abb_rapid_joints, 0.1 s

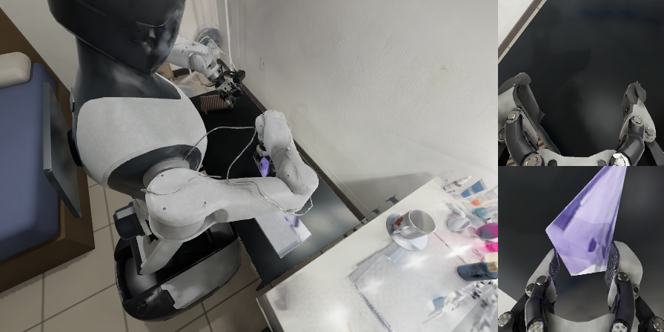R joints -8 -77 -7 -80 164 9 -79, 379 2 17, -4 0 -100, -99 16 4, 57. L joints 10 -1 2 -110 18 -27 -27, 401 321 138, 42 -49 -76, -77 -64 -1, 95. Camera 39 -447 787, 29 49 -82, 87 -49 1
T_ROB_R: MoveAbsJ [-8.5,-77.2,-6.7,-80.2,163.9,9.5,-78.8], vmax, fine, tool0;
T_ROB_R: g_MoveTo 56.5;
T_ROB_L: MoveAbsJ [10.3,-0.7,1.9,-110.0,17.8,-27.4,-26.7], vmax, fine, tool0;
T_ROB_L: g_MoveTo 95.1;

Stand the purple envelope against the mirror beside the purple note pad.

T_ROB_R: MoveAbsJ [-4.8,-71.5,-6.6,-86.7,165.8,9.1,-84.7], vmax, fine, tool0;
T_ROB_R: g_MoveTo 50.7;
T_ROB_L: g_MoveTo 95.2;
